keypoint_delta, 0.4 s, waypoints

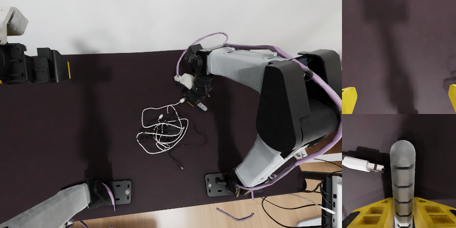R 122 535 284, 1 100 -1, 66 0 75, 18. L -284 261 199, -4 90 44, 100 0 9, 94. Camera 553, 3 93 38, 100 -3 0

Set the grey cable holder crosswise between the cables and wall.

R494468515506500502497500492
